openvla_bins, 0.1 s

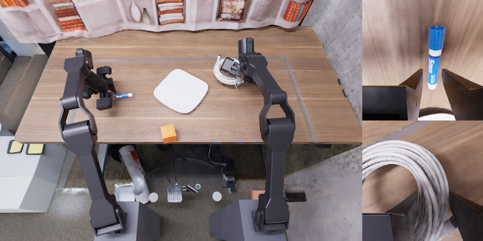R 276 -212 926, 17 -8 98, 90 42 -12, 32. L -297 -118 894, 28 25 93, -12 -95 29, 23. Camera 775, 0 -48 -88

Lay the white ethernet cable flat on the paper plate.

128 126 125 128 128 128 62 128 128 128 128 128 128 68
